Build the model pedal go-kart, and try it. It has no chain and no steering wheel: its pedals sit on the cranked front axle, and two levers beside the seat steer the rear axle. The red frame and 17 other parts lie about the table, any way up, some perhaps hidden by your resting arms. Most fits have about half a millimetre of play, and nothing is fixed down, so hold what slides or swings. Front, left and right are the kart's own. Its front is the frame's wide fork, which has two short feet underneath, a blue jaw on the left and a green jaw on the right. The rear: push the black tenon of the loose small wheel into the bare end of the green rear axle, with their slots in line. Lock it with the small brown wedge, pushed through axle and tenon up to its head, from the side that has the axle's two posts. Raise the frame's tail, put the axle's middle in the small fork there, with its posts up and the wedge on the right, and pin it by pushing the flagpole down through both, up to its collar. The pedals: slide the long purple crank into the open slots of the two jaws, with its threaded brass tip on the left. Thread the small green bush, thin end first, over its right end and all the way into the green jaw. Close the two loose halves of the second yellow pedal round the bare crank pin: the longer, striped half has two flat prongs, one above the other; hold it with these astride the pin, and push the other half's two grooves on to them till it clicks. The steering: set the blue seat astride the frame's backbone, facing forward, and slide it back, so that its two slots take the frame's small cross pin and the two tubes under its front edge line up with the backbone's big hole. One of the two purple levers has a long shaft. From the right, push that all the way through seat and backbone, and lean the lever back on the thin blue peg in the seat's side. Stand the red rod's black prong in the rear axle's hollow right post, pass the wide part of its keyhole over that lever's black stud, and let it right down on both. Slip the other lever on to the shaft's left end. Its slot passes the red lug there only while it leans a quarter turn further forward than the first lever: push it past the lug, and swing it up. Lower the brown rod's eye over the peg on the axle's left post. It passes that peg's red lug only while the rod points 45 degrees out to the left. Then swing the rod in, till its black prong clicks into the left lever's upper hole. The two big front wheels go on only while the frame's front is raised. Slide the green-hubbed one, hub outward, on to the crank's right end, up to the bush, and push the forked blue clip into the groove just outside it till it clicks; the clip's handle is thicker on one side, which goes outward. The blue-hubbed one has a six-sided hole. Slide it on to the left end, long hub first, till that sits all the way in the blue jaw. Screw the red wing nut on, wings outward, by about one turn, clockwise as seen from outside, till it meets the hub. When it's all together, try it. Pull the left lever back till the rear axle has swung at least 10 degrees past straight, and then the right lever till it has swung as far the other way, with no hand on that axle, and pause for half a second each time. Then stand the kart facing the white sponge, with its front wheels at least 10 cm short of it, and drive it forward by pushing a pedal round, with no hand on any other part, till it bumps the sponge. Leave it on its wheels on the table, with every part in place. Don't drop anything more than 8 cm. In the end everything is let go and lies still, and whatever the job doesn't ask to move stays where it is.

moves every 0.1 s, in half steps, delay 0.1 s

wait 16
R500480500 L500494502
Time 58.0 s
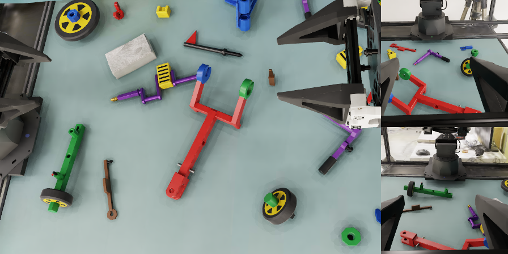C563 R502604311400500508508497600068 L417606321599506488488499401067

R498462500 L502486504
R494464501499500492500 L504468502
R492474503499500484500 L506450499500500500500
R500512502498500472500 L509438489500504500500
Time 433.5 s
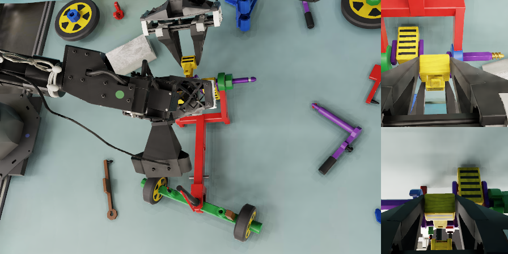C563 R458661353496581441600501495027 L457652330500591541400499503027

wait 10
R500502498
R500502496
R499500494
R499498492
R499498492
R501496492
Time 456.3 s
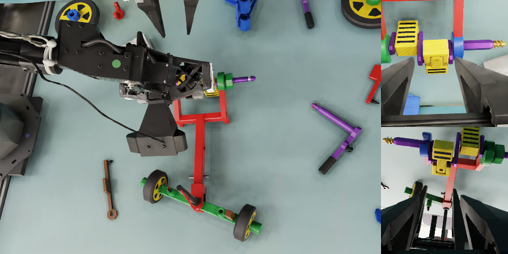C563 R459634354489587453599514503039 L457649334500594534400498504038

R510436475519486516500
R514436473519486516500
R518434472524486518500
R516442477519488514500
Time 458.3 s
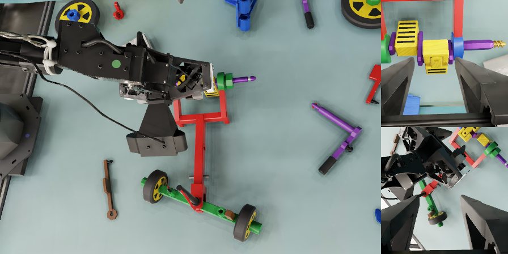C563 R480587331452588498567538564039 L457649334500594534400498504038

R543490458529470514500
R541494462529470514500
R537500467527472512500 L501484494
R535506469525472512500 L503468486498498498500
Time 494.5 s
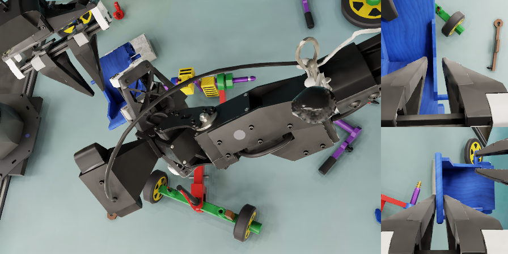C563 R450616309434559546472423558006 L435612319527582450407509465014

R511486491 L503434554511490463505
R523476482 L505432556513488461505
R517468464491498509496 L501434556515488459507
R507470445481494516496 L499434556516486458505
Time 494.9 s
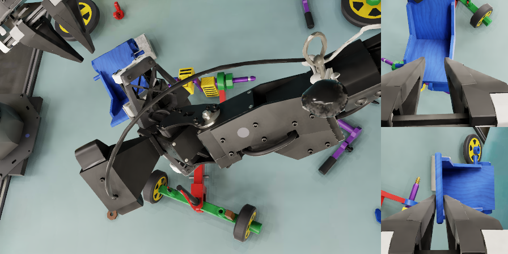C563 R452614308434559547474423559006 L436601329547577457413530461019

R493476438470494521496 L495438557517486460507
R481480437466492523496 L491440555517484462505
R484486455475494516496 L491466535510490477500
R484484455475494518496 L489468533512488479500
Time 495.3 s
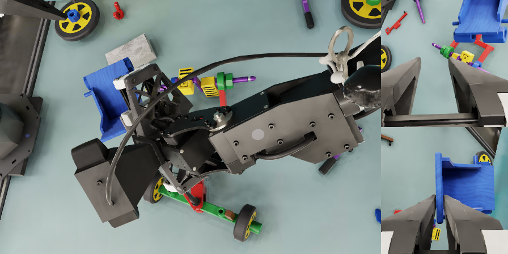C563 R451611301427558536480431570006 L436589338568567469427555459026

R482480449470494521496 L487462541516486477500
R486480457477492516496 L489470535512488481500
R486482455475492514496 L489472541509484483500
R486478451469494517496 L490466549506478481500
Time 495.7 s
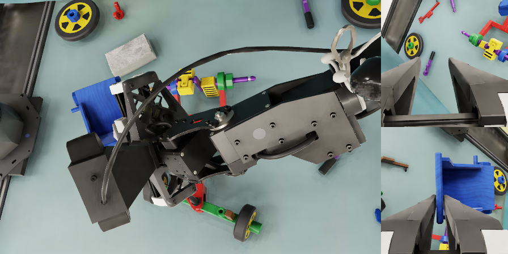C563 R448609295421555527485440579006 L434581345578559480439568459026

R488480459473494514496 L492472543507482483500
R490482459471496515496 L502480550497476488500
R490484457463498515496 L511486555487468491500
R499506466458504506496 L521496560478464496500
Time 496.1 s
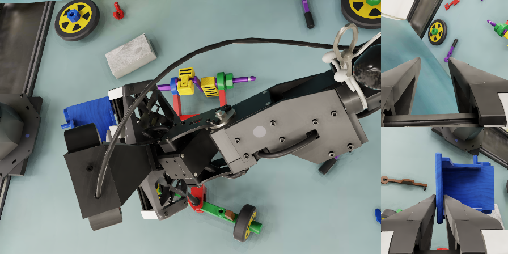C563 R446607289416552516488454588006 L433575353586551491452573452026

R508526479458508498496 L529506556474466500500
R520550500467514487496 L532516547472472504500
R528562520476518478496 L533522539470474507500
R526550522484516481496 L527518530478482506500
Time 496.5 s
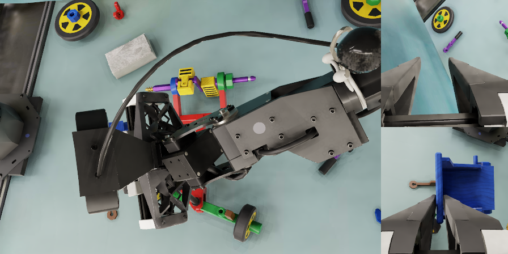C563 R447613287419558509493474596006 L438575361586550499463563432026

R530554525490514477496 L528522524480484506500
R536562525492514475496 L530526522478484506500
R534558525494512474496 L530526518478484506500
R538562523494512472496 L531530513477484508500
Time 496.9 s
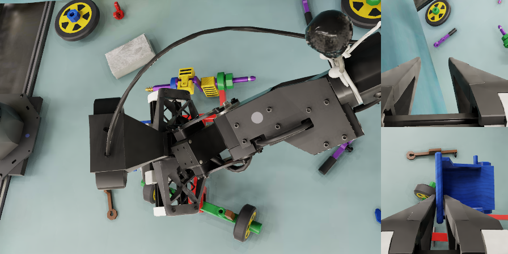C563 R453622292429569512499481598006 L442579366584553501469550419026

R544568520493514468496 L537534511475484510500
R535560515496510474496 L531530507481488508500
R535562511496508476496 L533534507479486510500
R535566511494508476496 L539542509473482510500
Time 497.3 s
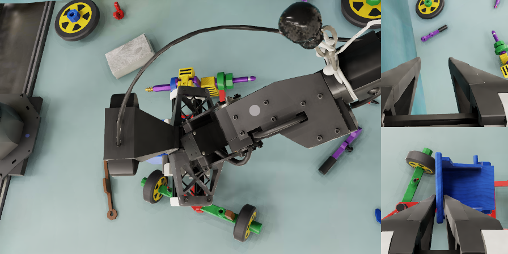C563 R459631295441579515504485599006 L447585368581558500476535409026

R527566506496506480496 L545554506469480515500
R514558503499502488496 L545556504469480515500
R508540497 L544558500471480517500
R504524498 L544560498471480517500
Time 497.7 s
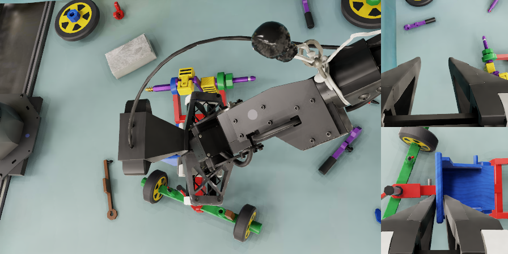C563 R463640297449585515505486599006 L455594370576565498487512402026

R502514498 L542560494471480517500
R500512498 L540562493473480516500
R502512498 L537562491473478518500
R500506498 L537562489475478518500
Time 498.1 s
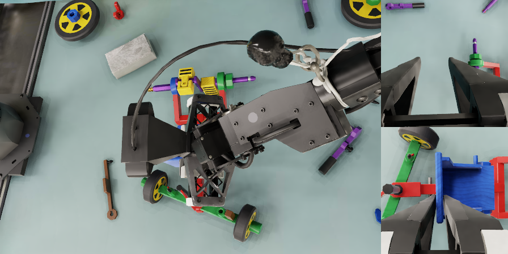C563 R463641296449585515505486599006 L462606370569572495502491400026

R500506498 L535562485475478518500
R500506498 L533562485477476518500
R500506498 L531562483478476520500
R500506498 L531562481480476520500
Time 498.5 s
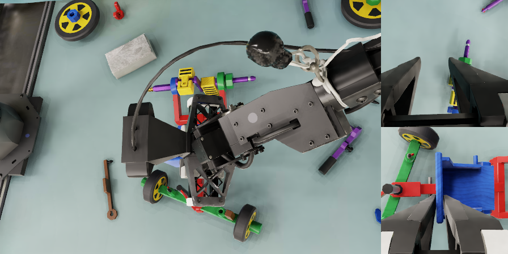C563 R463641297449585515505486599006 L468618368561579492521474406026

R500504498 L528560478480476520500
L526558476482474520500
L524558474484474521500
L522556472484474521500
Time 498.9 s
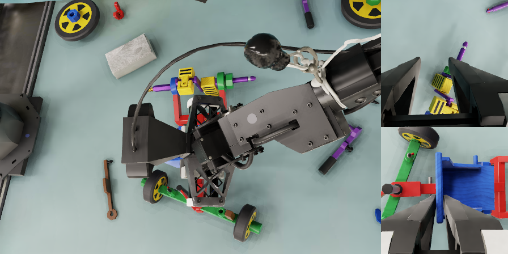C563 R463642296449585515505486599006 L473631365551585489543464417026

L519554468486474521500
L515550469486474521500
L515546465488474521500
L511544463490474523500
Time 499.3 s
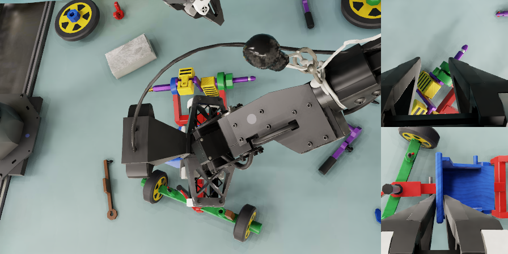C563 R463642296450585515505486599006 L476642360541590487564462433026

L509540459492472523500
L506534455494472525500
L502524454496472524500
L500516450498472524500
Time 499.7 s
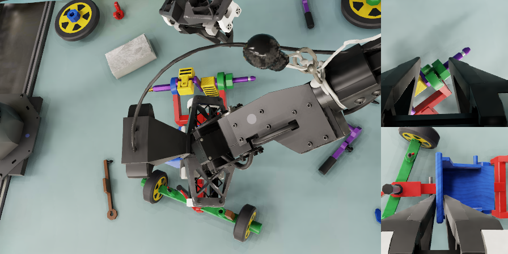C563 R463642296450585515505486599006 L477651353528595486582468452026

L495504446500472524500
L491498445502472524500
L489490445504472524500
L488490449508472523500
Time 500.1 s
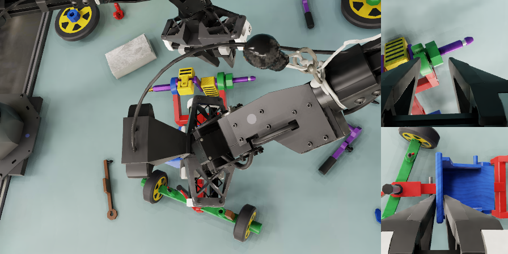C563 R463642296450585515505486599006 L476654344515598487594482472026

L488488455510474521500
L487488461510476519500
L492488477509486509500
L493494485508490505500
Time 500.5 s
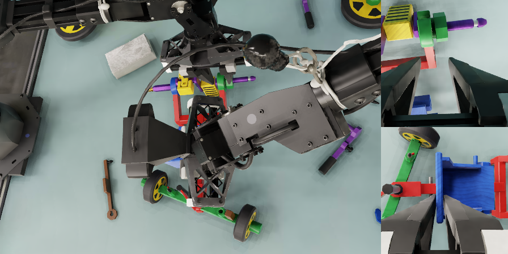C563 R463642296450585515505486599006 L474654336503600491599496490026

L495500488508490505500
L493502489508492505500
L495504492506498503500
L497504494
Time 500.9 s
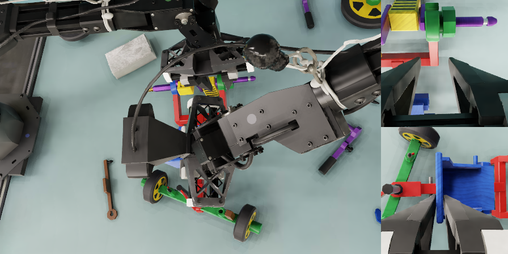C563 R463642296450585515505486599006 L473656334500600494600500497026

L498506498
L498506500
L498504500
L496504498
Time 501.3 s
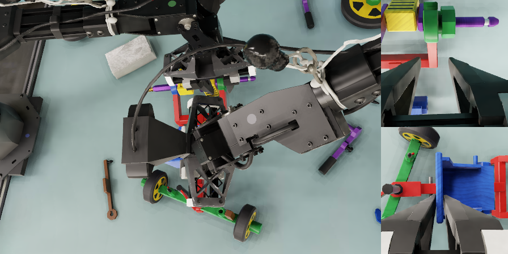C563 R463642296450585515505486599006 L474657334500600494600500497026

L492500499
L492498499
L492498499
L492494499
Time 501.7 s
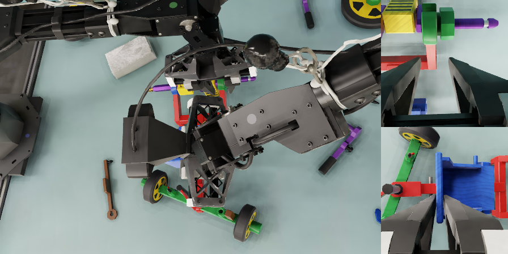C563 R463642296450585515505486599006 L474658334500600494600500497026

L492496499
L492496499
L492494499
L492496499
L496494498
L498490500
L500490500
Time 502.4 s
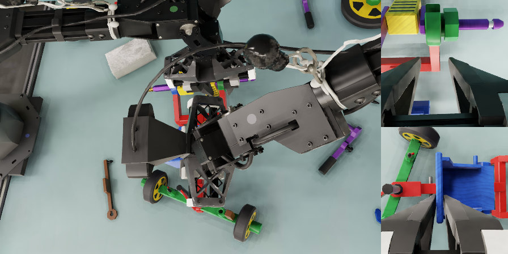C563 R463642296450585515505486599006 L473659333499600495600501496026

L500490502
L500490502
L502490500
L502494500
L500494500
L500494500
L500492500
L502490500
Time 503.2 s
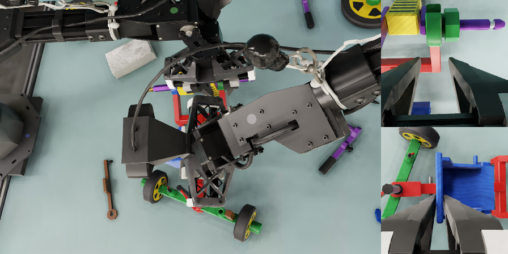C563 R463642296450585515505486599006 L473659333499600495600501496026

L502490500
L502490500
L502490500
L502490500
L502490500
L502490500
L500492500
L500492500
L502492500
L502492500
L500492500
L500500498
L502508498
L500516496
L500520496498500500500
L500524498
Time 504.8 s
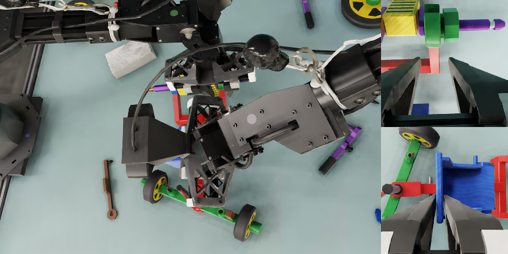C563 R463642296450585515505486599006 L473661333500600496600500496026

L498528498
L496528498
L496528498
L496530498
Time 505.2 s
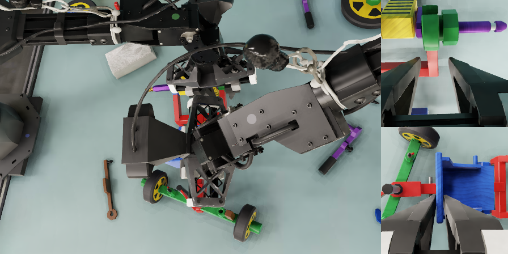C563 R463642296450585515505486599006 L474663333501600495600499496026

L496532498
L496524498
L496522498
L496522498
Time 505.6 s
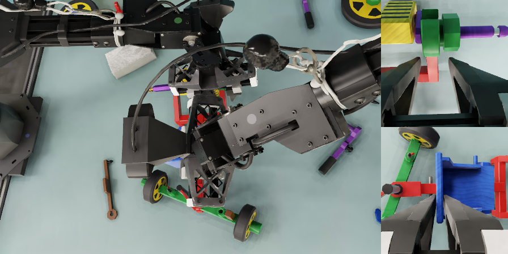C563 R463642296450585515505486599006 L474665333501600495600499497026

L496524498
L496524498
L496520498
L496516498
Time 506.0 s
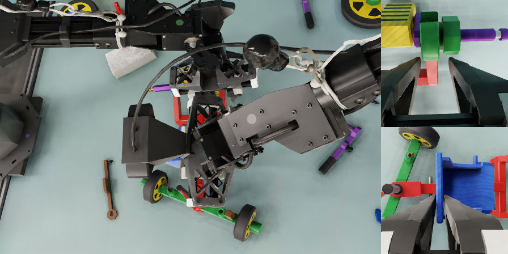C563 R463642296450585515505486599006 L474666333501600495600499497026

L496516498
L494516499
L498510498
L498508498
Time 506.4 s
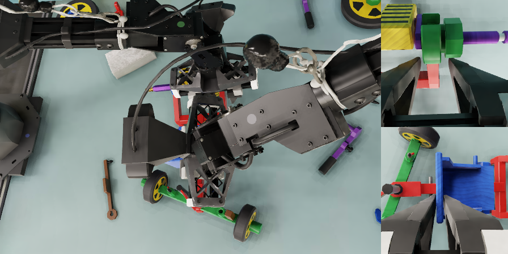C563 R463642296450585515505486599006 L474667333500600495600500497026

L498506498
L498506498
L498506498
L498506500
L498506498
L498506498
L500504498
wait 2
